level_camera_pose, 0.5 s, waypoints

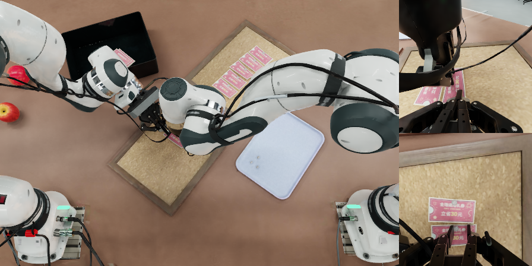R -80 1018 352, -1 100 -2, 73 -1 -68, 29. L -136 1013 369, 55 65 -53, -70 1 -72, 0. Camera 1038, -1 94 34, 100 1 0
R480755338499600498573499432029 L466753342555565447430501428000

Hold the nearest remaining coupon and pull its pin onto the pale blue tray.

R479756339500600500573500432029 L466755342555564446430500429000
